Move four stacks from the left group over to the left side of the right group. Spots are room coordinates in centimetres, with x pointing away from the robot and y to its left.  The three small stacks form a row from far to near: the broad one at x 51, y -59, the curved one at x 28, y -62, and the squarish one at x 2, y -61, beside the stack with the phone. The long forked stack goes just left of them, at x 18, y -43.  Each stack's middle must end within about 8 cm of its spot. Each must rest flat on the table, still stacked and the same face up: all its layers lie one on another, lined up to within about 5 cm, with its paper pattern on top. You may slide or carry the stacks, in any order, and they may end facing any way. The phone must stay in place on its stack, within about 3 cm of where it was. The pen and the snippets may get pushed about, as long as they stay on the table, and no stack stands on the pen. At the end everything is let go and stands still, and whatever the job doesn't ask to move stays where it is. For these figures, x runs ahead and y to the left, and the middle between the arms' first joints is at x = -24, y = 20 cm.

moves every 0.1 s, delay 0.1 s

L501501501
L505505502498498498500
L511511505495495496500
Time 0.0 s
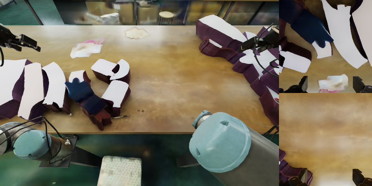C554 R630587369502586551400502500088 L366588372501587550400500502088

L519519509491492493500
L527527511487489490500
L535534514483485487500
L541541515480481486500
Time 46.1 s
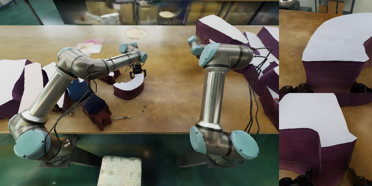C554 R663689462567572479471500404070 L499690406517567427403500477069

R488482503 L517498506500491500490
R487481503 L517498506500491500490
R487480504 L517499506500491500490
R487480504 L517499506500491500490
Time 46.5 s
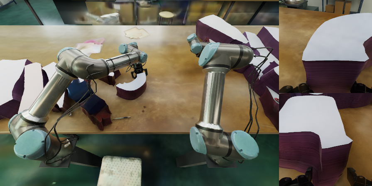C554 R661685463567572479471500404070 L503690408523567429405500470069

R487480504 L517499506500491500490
R490479503 L518499506500491500490
R492478502 L518499506500491500490
R495477501 L519499506499491500490
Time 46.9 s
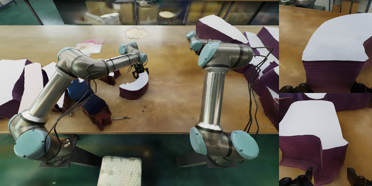C554 R658680464567572479471500404070 L507690410528567431407500463069

R496476501 L519499505499491500490
R497476501 L520499505499491500490
R497476501 L520499505500490500490
R497476501 L520499505500490500490
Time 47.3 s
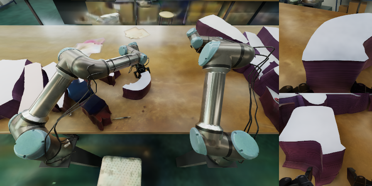C554 R657674464567572479471500404070 L511690411533567433410500456069

R498479500 L518499504500492500490
R498479500500500500487 L517498504500492500490
R498479500500500500487 L518498504500492500490
R497478501500500500487 L519498504500492500490
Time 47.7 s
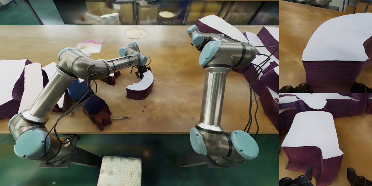C554 R656668464567572479471500404070 L516690413539567436414500448069

R497477501 L519498504500491500490
R497476501500500500494 L520498504500491500490
R497476501 L520498504500491500490
R497476501 L520498505500491500490
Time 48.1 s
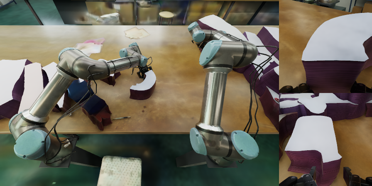C554 R656663465567572479471500404057 L520690414543567439418500443069

R498479501 L517498504500492500490
R498485500 L519498504499491500490
R499491500 L521498504499490500490
R499495500 L523499504499489500490
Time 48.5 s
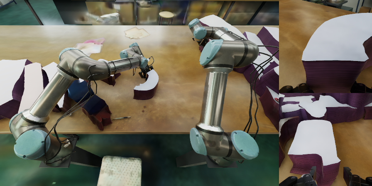C554 R655658465567572479470500404057 L524690415547567442422500437069

R499498500 L524499504499489500490
L525499505500488500490
L523499504500489500490
L524499504500489500490
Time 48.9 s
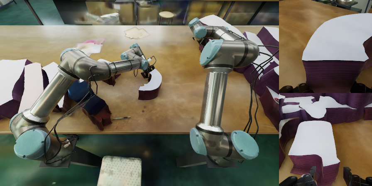C554 R655657465567572479470500404057 L530690417552567447428500430069

L524499504500489500490
L525499504499488500490
L525499504499488500490
L526499503499488500490
